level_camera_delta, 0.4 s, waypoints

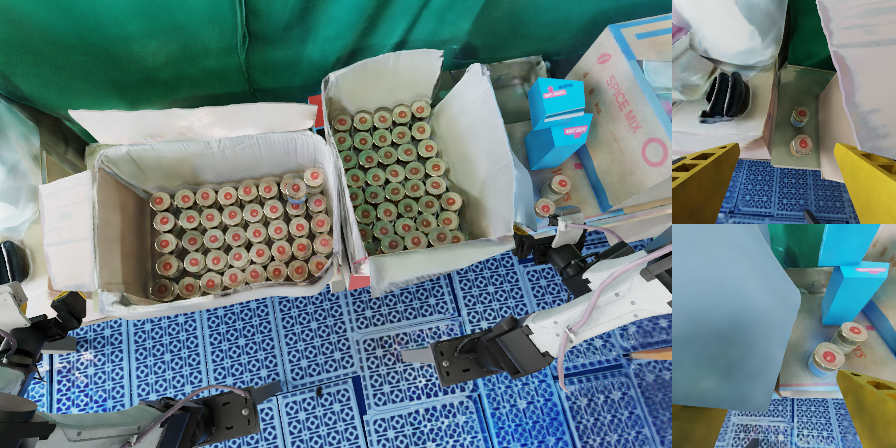R 453 851 284, -18 49 85, 98 1 20, 94. L -559 774 110, -19 53 83, 96 -8 27, 94. Camera 992, 0 95 32, 100 0 0

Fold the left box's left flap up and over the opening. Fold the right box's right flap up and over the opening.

R544457510501501502500 L508401513504503508500
